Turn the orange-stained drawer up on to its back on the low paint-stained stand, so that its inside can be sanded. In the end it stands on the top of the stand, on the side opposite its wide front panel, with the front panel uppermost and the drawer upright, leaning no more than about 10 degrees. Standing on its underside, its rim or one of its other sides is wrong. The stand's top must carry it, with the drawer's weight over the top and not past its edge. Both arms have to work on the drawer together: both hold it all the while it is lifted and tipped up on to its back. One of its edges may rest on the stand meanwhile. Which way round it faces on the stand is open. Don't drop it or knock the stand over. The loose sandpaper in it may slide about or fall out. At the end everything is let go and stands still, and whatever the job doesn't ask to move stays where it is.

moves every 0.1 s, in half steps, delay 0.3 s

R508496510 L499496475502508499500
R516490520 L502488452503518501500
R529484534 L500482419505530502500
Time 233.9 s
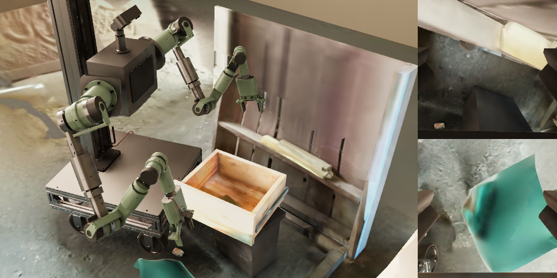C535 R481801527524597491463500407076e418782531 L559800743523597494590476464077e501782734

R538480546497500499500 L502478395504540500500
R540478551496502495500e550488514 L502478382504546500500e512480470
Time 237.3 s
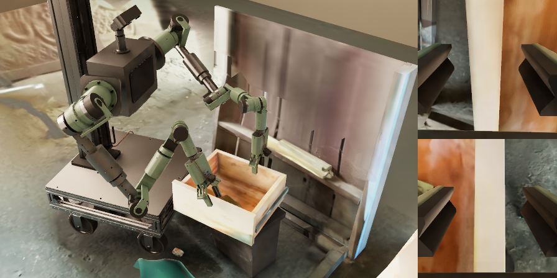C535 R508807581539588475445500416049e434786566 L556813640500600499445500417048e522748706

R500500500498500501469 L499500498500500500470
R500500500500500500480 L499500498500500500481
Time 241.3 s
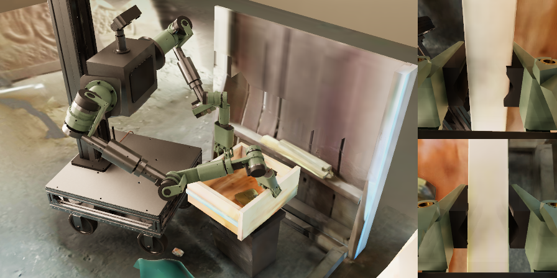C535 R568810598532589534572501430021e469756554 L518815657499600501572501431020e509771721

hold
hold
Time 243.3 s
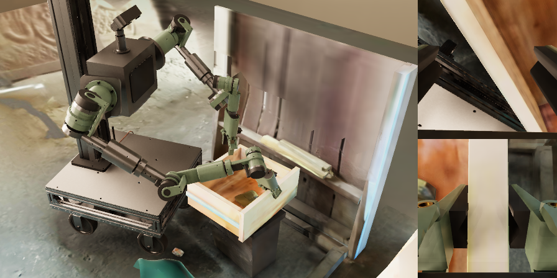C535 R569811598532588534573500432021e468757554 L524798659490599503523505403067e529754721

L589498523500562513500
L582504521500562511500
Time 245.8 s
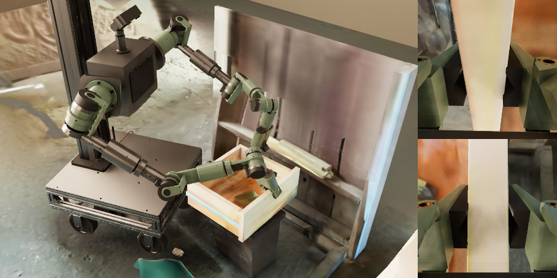C535 R569811598532588534573500432021e468757554 L553817666481596518432501427020e539740721

R501490502 L500490500
R501478502 L498478501
R506466493497500497490 L503474490497500497490
R515456488493498494490 L508474482493500494490
R525440480490496489490 L513472472490496489490
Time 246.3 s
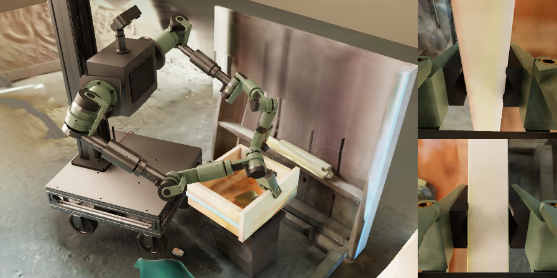C535 R568810597532589534573500431021e469756554 L553816666481597518432501427020e539740721

R529426474486492484490 L515472465486494486490
R528410473484490478490e513482500 L515468458482494481490
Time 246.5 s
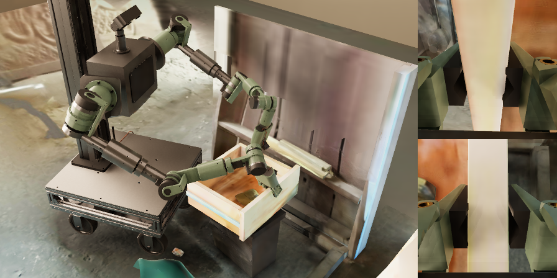C535 R569807596533589532573498432021e470755554 L554813665483597517432501426020e539739721

R526400473481490477490e511484502 L514464457479492478490
R520406478480490475490 L512470457478492476490
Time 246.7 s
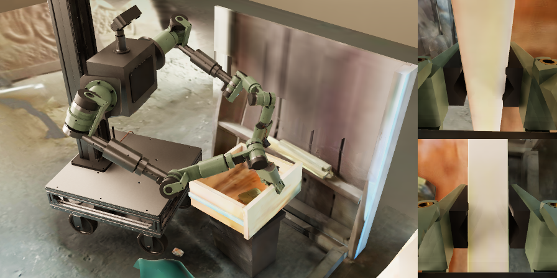C535 R572800594536589529574492433021e471753553 L555810662487598513434501425020e540739722

R513412484480490475490 L508476459478494476490
R505422490480490475490 L506484464480492475490
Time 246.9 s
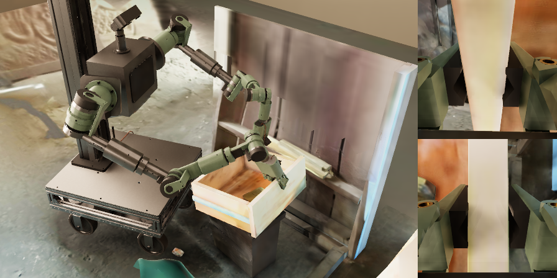C535 R575791591542587525575482437021e472751552 L557807657495600506437501422020e541739724

R502426493481490473490 L505490466480494475490
R494432500481490473490e486522503 L502492471481494473490
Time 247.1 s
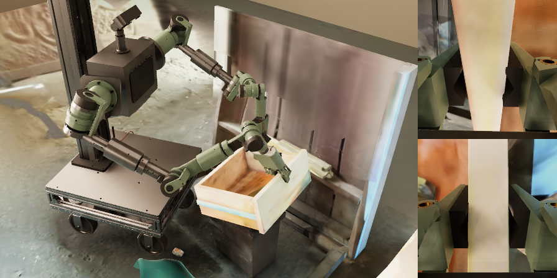C535 R576781589549585520576470442021e473750551 L558804653504600499440501420020e541741727

R488436507481490473490e484526510 L499494475481492473490e478544515
R481442513483492472490 L498496482481494473490e474548516
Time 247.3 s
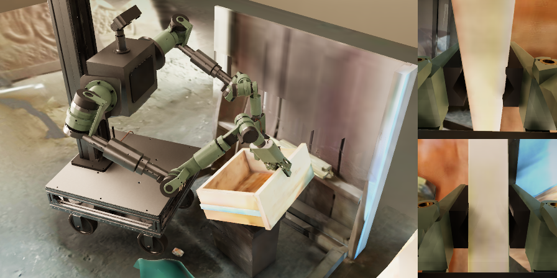C535 R577774588556581516574459447021e472750550 L559802650513599492443501418020e540744729

R476446517481490473490 L495500487481492473490
R470452524481490471490 L495502491483492472490
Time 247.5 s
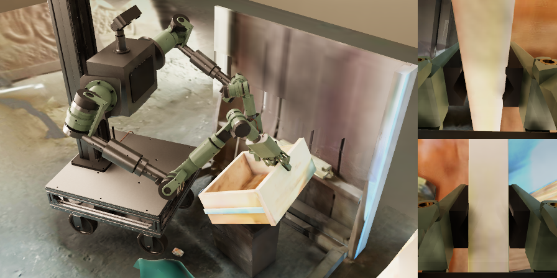C535 R576767587563576512571449452021e471752549 L559801646523596485445500416020e539748731

R466456529483490470490e469540509 L494502496483494472490
R462462535483492472490e466546517 L492506503483494472490
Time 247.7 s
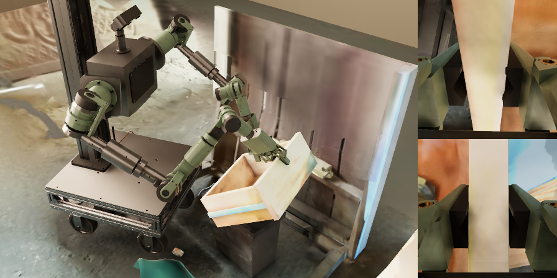C535 R574761589570571510567439458021e469755549 L559801645533592480448500415020e536753733

R458466543483490470490 L492508507485494471490
R453472547485490469490 L494510513485494471490
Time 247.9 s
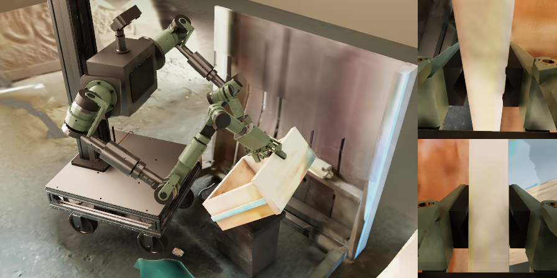C535 R571756591577564507561430464021e466758548 L558801644543587475450500413020e533757735

R450478550485492469490 L494512517485494471490
R447486558483492470490 L494516524485494471490
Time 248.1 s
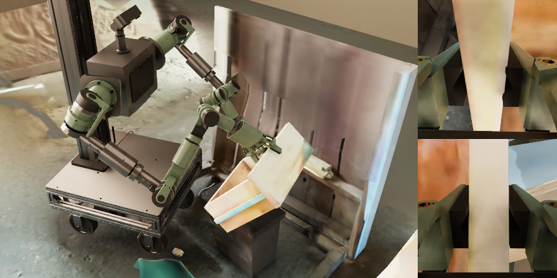C535 R566753594583556506555422470021e462762550 L558802644553580472453500412020e531761738

R446488560482492468490 L493516526485494469490
R442496564484492468490 L493518532485494469490
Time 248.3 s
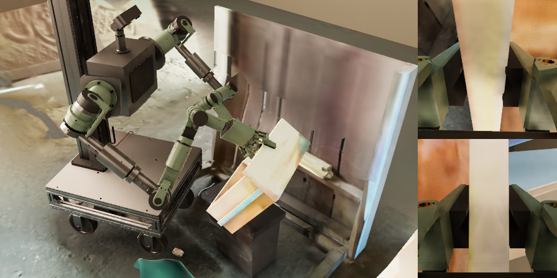C535 R562751599588547505547415475021e458767550 L557803646562572469455500411020e528765742

R442502568485492469490 L493520534486496469490
R440510569485492469490 L497522537487496471490
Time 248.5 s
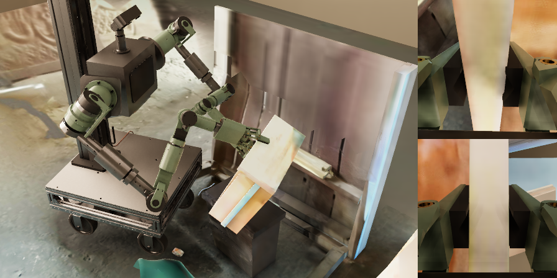C535 R556749604593538505538409481021e453771550 L556804648570563467457500410020e525769746

R438514570484492468490e418552521 L497522537486496469490e460532549
R446516562485494471490e421546523 L498522535488498473490e464528541
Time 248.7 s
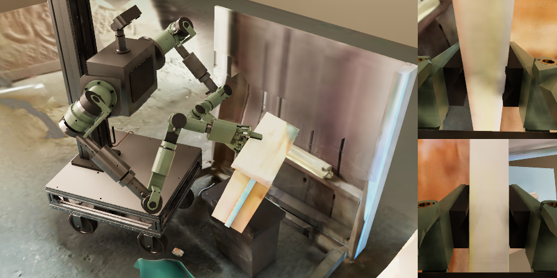C535 R550750611596527505528405487021e447776551 L556807652577553465459500409020e521773751

R452516556487496477490 L498520530490498478490
R466512542489498483490 L501514521492498484490
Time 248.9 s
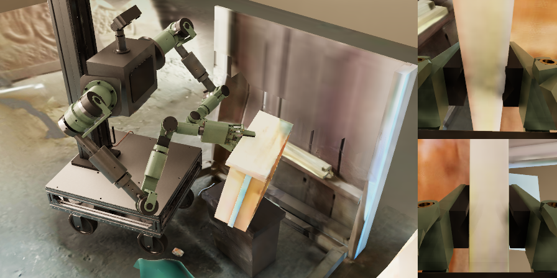C535 R544751617598517506517402492021e440781552 L556809656583543464460500408020e518776756

R476508532491498486490 L502508516495500487490
R486514520493498492490 L503514508497500492490
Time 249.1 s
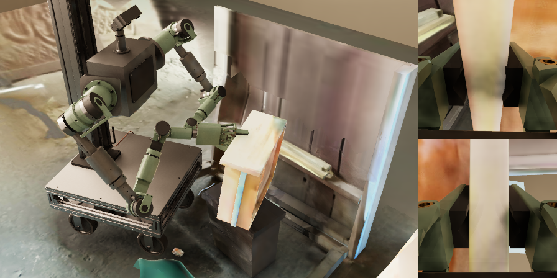C535 R539753623599508507508400496021e432786554 L555811660587533463461500408020e515778760

R495518510494498496490 L501520502
R498518505 L499520498
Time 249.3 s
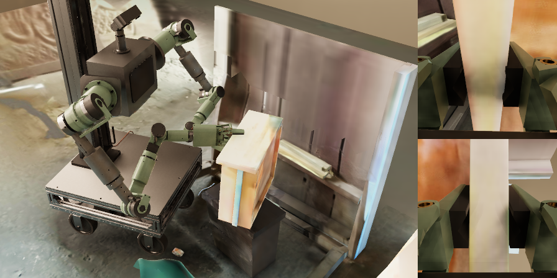C535 R536755626600503507503400498021e428788556 L556813662589528463461500408020e513779762

R498516505e477508502 L499520498
R500512504e478508504 L499516498
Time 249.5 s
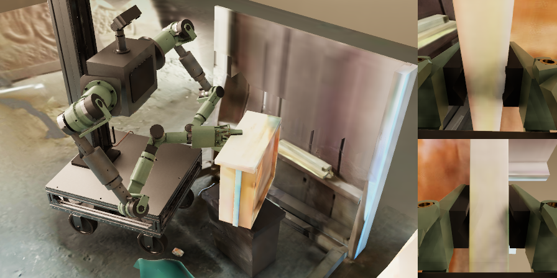C535 R535757628600501507501400499021e425789556 L556815662589526463461500408020e513779762

R498510507 L499512498
R498506505 L502506499
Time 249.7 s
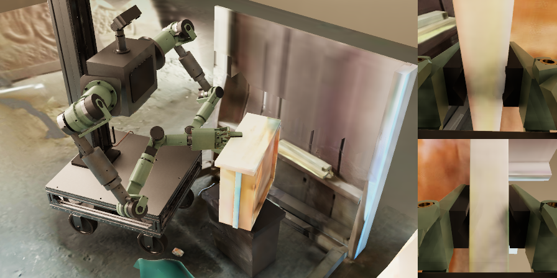C535 R535760628600501507501400499021e424789556 L556818662589526463461500408020e512780762

hold
hold
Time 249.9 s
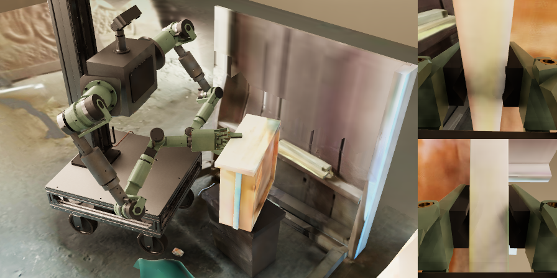C535 R535761628600500508500400500021e422790556 L556819662589525463462500408020e511780762

R500498504
hold
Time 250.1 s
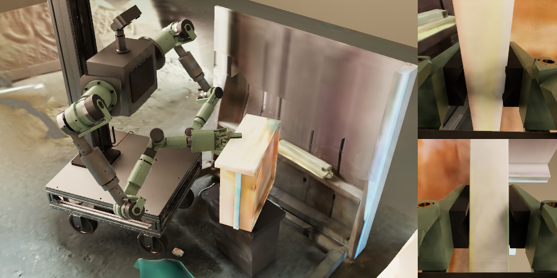C535 R535761628600500508500400500021e421790556 L556819662590525463462500408020e511780762

hold
R499498503497500499528 L499500498500500500530
R499498503497500499528 L499500498500500500530
R500498504498498501526 L499500496500502500528
R500500500496500501510 L500500500500500500510
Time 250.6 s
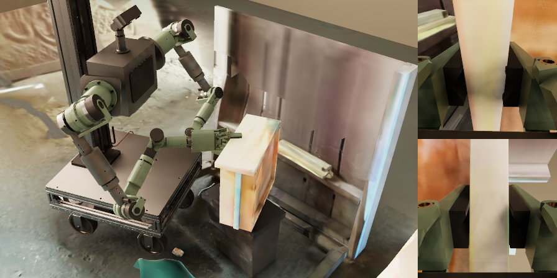C535 R535761628600499508499400500022e421790556 L556819662590525463462500408020e511780762

hold
hold
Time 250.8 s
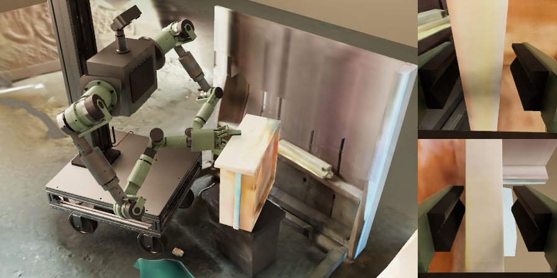C535 R535760630600499509499400499043e421790556 L556819662589525462461499408044e511780762

hold
R479502508500500500528 L477500508500500500527
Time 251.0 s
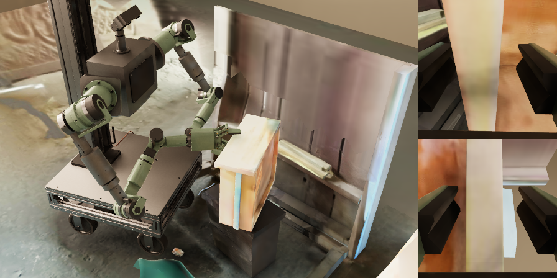C535 R535760630600499509499400500047e421790556 L556819661589525462461499408048e511780762

R459500517500500500528 L459500517500500500527
R436500528500500500522 L435502526500500500520
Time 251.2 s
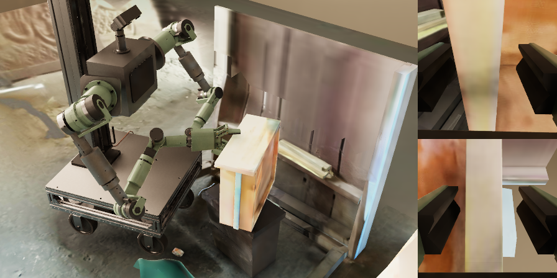C535 R535760630600499509499400500047e421790556 L556819661589525462461499408048e511780762

R423500533500500500507 L423502533500500500505
R428502531 L426504531
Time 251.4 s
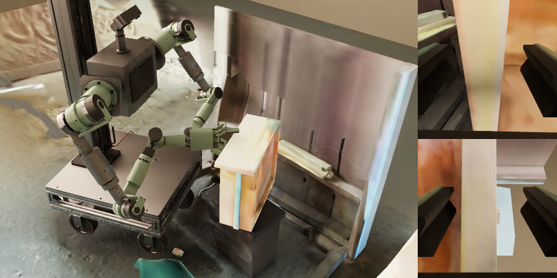C535 R532759630600498509498400500061e420791557 L554818663590524463462499408063e510781762

R441502526 L439502526
R469500514 L469500514
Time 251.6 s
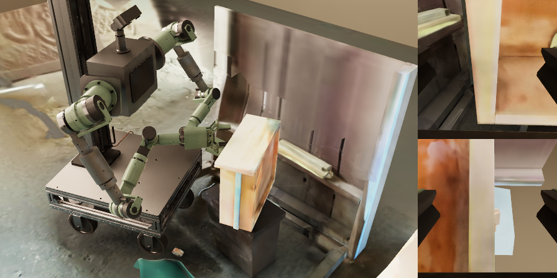C535 R525759634600498509498400500074e415792560 L546818666590524463462499408075e507783764

R491500503e480504509 L491500503
Re487502505
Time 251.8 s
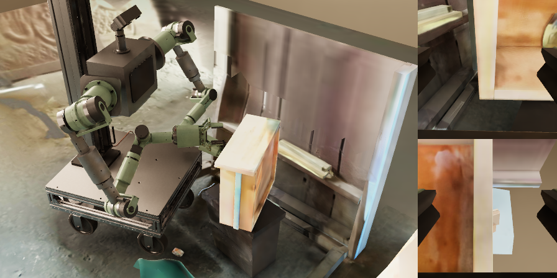C535 R518760637600499509498400500074e410793563 L539819669589524462461499408075e503784765

hold
hold
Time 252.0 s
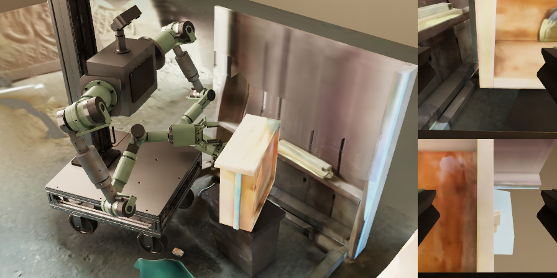C535 R515760638600499509499400500074e408794564 L536819670589525462461499408075e501785766

hold
hold
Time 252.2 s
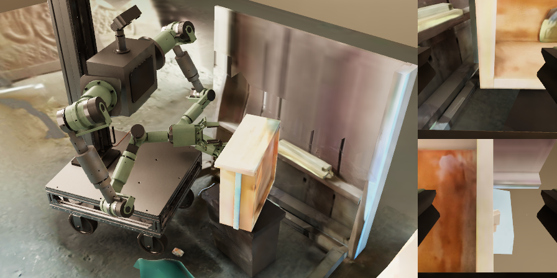C535 R515760638600499509499400500074e407794565 L536819670589525462461499408075e501785766

hold
hold
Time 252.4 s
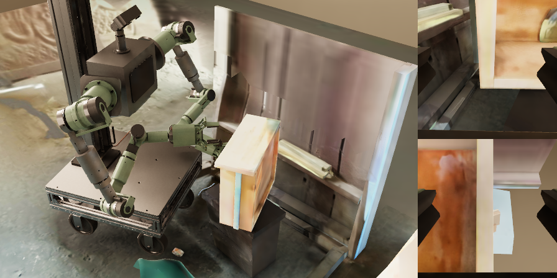C535 R515760638600499509499400500074e407794565 L536819670589525462461499408075e501785766

hold
hold
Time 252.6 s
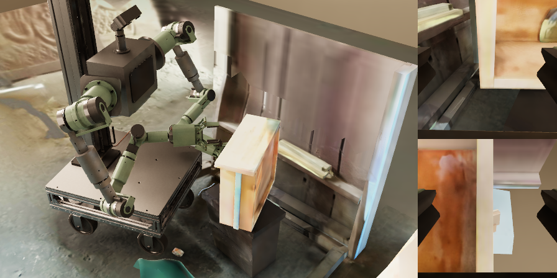C535 R515760638600499509499400500074e407794565 L536819670589525462461499408075e501785766

hold
hold
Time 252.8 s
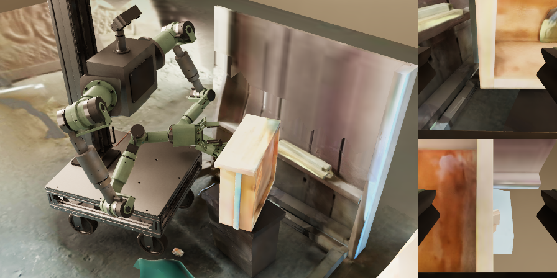C535 R515760638600499509499400500074e407794565 L536819670589525462461499408075e501785766

hold
hold
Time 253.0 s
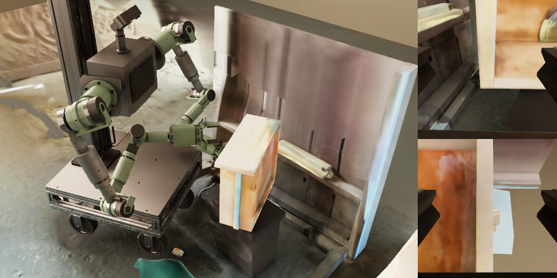C535 R515760638600499509499400500074e407794565 L536819670589525462461499408075e501785766

hold
hold
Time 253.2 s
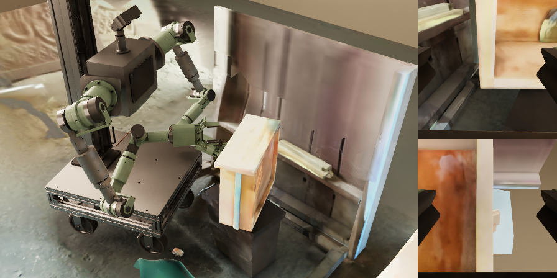C535 R515760638600499509499400500074e407794565 L536819670589525462461499408075e501785766

done
